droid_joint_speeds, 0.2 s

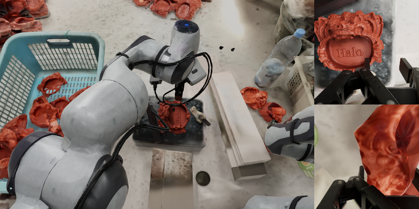R joints -30 2 -14 -166 -12 182 11, 297 -567 46, 16 -16 -97, 69 72 -1, 71. L joints -33 35 -11 -83 5 118 66, 529 -174 176, -2 -2 -100, 92 -38 -1, 50. Camera 84 26 954, 47 -11 -88, -24 -97 0

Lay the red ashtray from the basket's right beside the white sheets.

[-0.04, 0.19, 0.05, 0.03, 0.00, 0.16, 0.02, 0.65, 0.01, 0.00, -0.01, 0.00, 0.01, 0.00, 0.00, 0.44]
